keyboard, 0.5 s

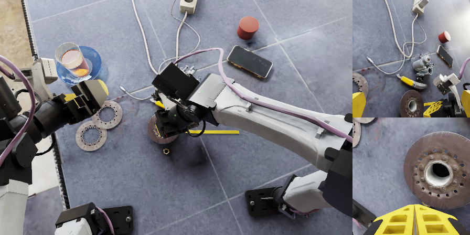R -33 604 157, -44 89 -11, 81 45 37, 0. L -194 466 206, 46 53 72, 77 -63 -3, 94. Camera 694, 0 95 30, 100 0 0

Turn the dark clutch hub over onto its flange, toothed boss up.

R> a3 f1 s1 i1 l2 z48 L> a3 f1 s6
